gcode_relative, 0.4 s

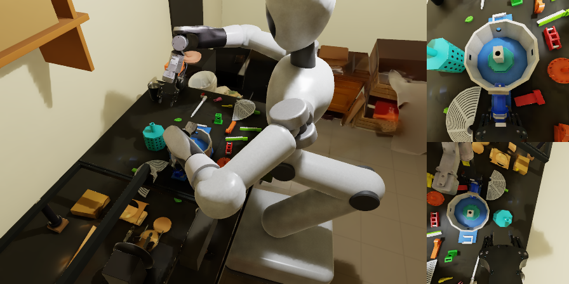R 539 -30 253, 19 40 -89, 95 16 28, 44. L 419 171 45, 19 -25 -95, -98 -2 -19, 47. Camera 44 879 976, 21 -69 -69, -96 -29 0

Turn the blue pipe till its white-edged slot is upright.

T2 G91 G1 X0.4 Y-0.1 Z-0.9 A0.1 B10.3 C0.0 S3.4
